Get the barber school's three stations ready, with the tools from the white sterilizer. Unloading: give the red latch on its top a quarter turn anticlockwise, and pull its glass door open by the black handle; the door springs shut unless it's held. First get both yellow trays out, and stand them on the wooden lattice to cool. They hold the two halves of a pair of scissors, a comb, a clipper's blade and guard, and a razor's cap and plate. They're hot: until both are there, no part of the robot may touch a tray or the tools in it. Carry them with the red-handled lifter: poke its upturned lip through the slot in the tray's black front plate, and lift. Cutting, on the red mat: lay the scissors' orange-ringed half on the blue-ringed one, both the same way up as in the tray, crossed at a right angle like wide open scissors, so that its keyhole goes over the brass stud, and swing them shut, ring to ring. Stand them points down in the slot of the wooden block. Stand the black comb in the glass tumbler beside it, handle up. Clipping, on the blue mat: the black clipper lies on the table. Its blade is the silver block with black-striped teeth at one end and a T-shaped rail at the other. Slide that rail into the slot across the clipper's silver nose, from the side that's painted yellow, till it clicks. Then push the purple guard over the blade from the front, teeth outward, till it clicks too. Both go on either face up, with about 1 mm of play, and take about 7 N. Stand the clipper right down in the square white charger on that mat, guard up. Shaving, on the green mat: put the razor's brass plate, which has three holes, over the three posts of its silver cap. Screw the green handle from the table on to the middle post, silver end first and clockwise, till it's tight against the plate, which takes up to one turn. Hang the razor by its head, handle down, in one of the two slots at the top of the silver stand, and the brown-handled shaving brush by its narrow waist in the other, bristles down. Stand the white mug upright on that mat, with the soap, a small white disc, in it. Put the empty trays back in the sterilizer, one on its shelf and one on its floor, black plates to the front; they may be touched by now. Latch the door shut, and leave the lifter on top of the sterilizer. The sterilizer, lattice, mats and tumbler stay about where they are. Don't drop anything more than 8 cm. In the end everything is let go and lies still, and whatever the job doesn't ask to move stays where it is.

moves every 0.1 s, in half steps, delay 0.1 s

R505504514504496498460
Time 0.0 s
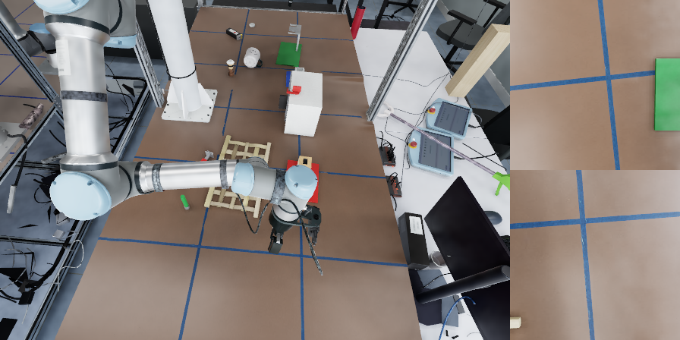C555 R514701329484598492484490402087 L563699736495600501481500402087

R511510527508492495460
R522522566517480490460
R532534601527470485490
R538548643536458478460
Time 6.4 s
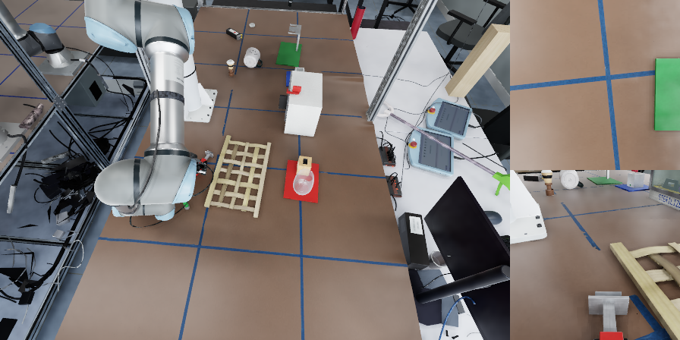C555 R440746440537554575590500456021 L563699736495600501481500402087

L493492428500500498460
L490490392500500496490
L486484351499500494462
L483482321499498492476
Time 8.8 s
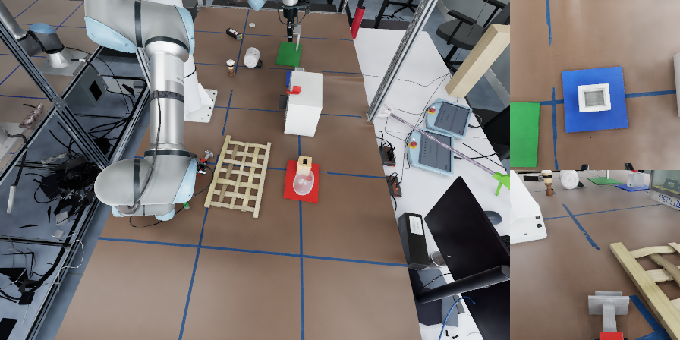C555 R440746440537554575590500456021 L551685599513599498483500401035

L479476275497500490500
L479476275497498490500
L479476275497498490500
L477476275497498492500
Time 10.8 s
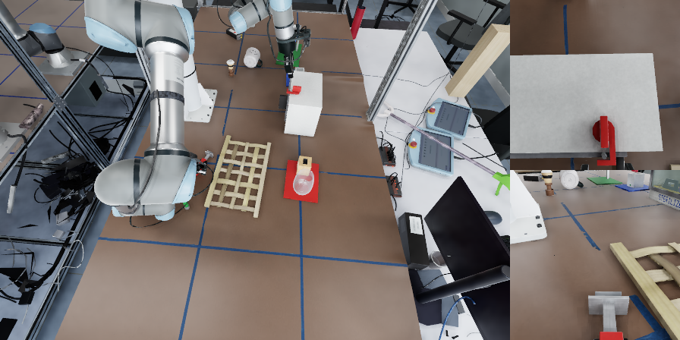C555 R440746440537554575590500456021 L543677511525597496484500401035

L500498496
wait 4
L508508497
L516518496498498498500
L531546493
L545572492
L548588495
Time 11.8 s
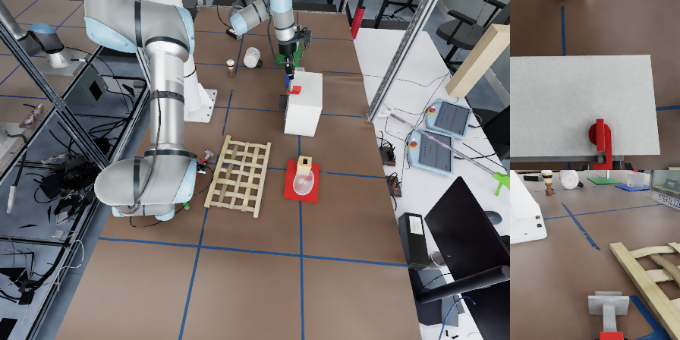C555 R440746440537554575590500456021 L544678509525597495484499401035

L546594498
L536582501
L528570503
L518554504
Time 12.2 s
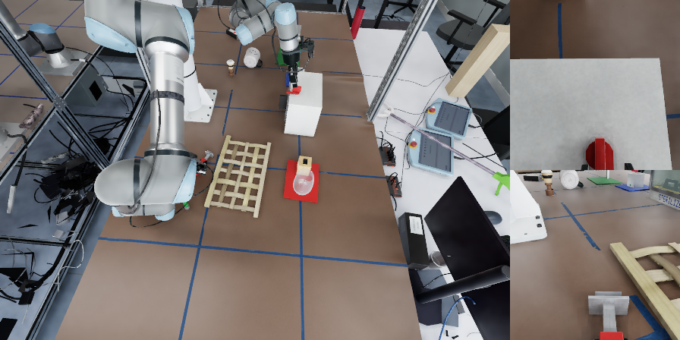C555 R440746440537554575590500456021 L550689508526597495484499401035

L513542505
L506532503
L504526504
L502518504
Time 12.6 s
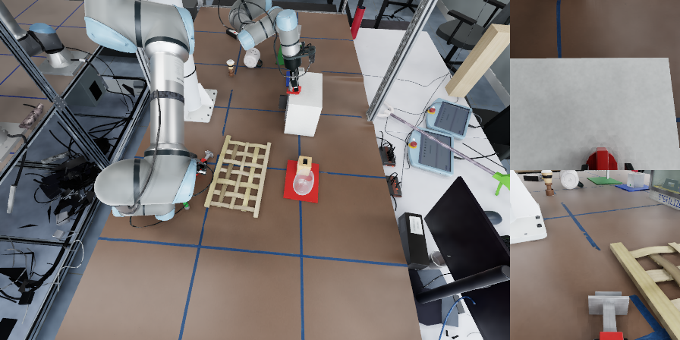C555 R440746440537554575590500456021 L551693508526597495484499401035

L502514504
L502510504
L501508506
L501506506
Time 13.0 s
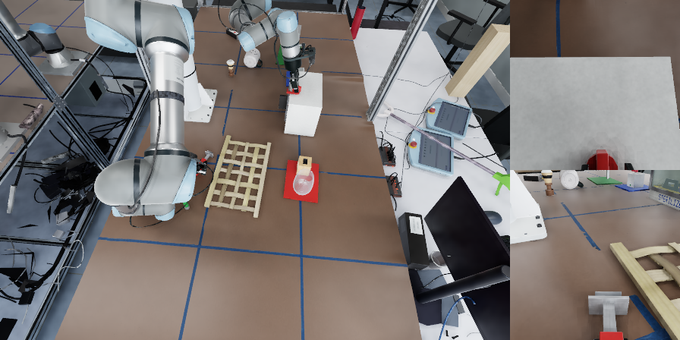C555 R440746440537554575590500456021 L552694508526597495484499401035

L501506506
L500506504
L500504504
L500504504
L500504504
L500504504
L500504504
L500504504
L500504504
L500504504
L500502502
hold
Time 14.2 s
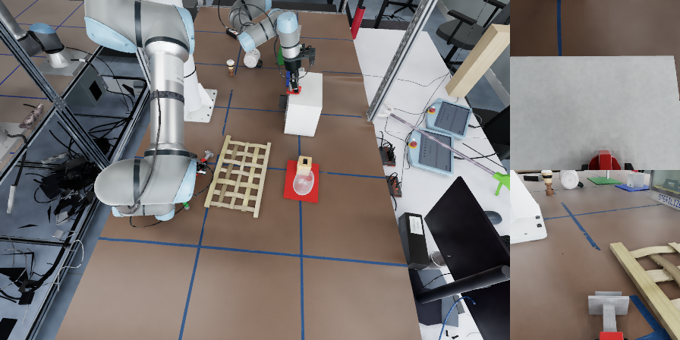C555 R440746440537554575590500456021 L552695509526597495485499401035

hold
hold
L500500498500500500465
L500500498500500500465
L500500498500500500465
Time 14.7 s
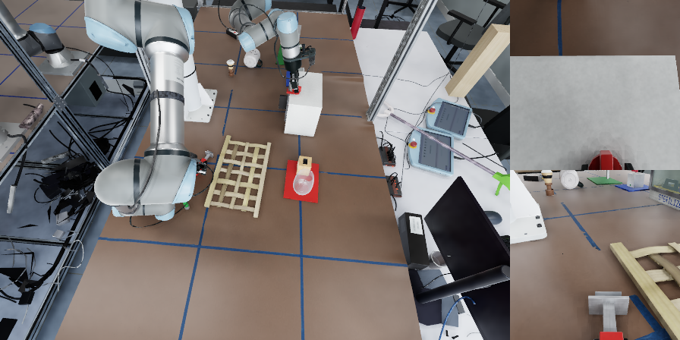C555 R440746440537554575590500456021 L552695509526597495485499401035

hold
L500498498500500500479
L500498498500500500489
L494492505500500500489
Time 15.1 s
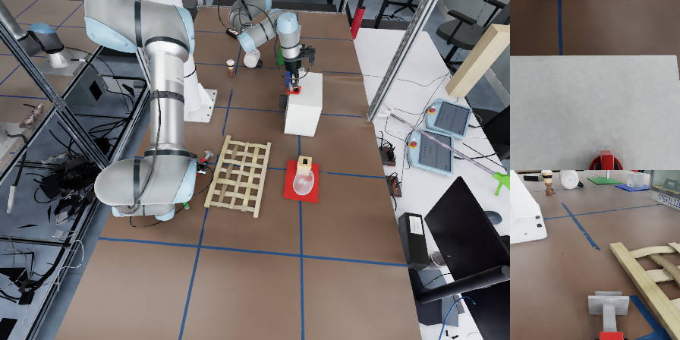C555 R440746440537554575590500456021 L552696509525597496485500401011

L494492505500500500489
L494492503
L496492502
L498492500
L500492498
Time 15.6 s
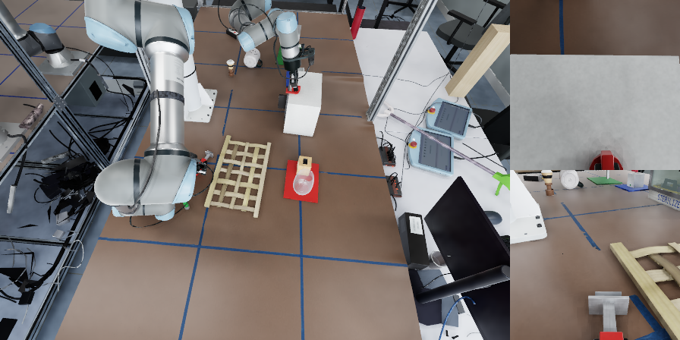C555 R440746440537554575590500456021 L551696510525597496485500401011

L500492498
L502492498
L502494498
L502494498498490498490
L502492498498480498490
L502492498498454498490
L502494498498432498490
L502494498500412500490
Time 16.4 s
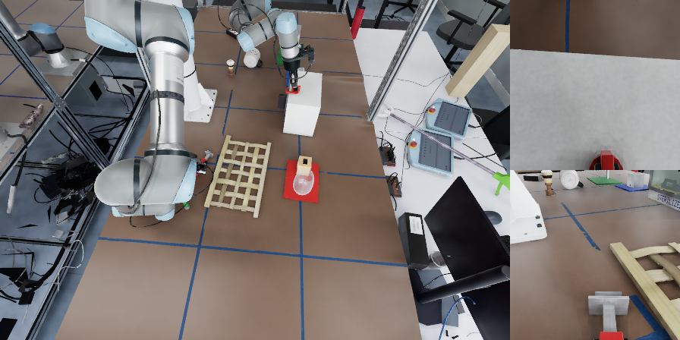C555 R440746440537554575590500456021 L551696510526597498496499400011

L502494498500400500490
L502494500500392500490
L502494500500388498490
L502494500500388498490
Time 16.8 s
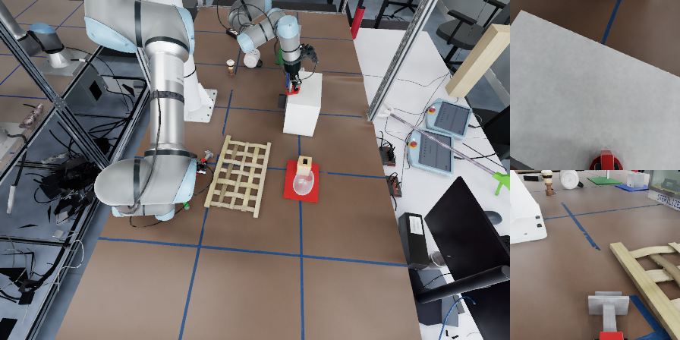C555 R440746440537554575590500456021 L551696510524597508532500405011

L500494500500386498490
L500494500500386498490
L500494500500386500490
L500494500500394500490
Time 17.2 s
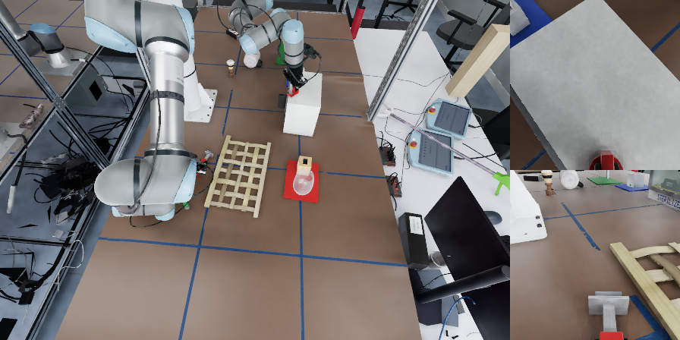C555 R440746440537554575590500456021 L551696510518597518572499430011

L500494500500402500490
L500494500500420500490
L500494500500436500490
L500494500500452500490
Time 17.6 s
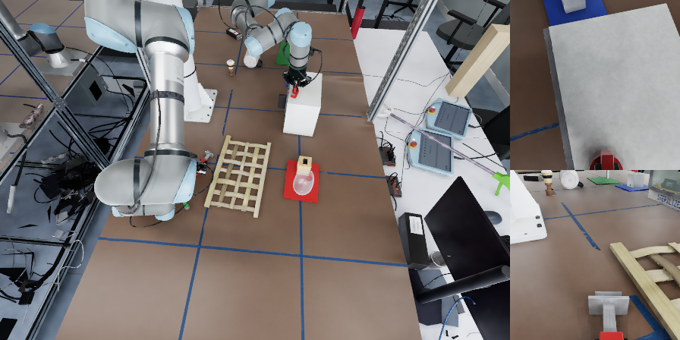C555 R440746440537554575590500456021 L551696510509597524595499468011

L500494500500466500490
L500494500500476500490
L500494500500482500490
L500494500500488500490
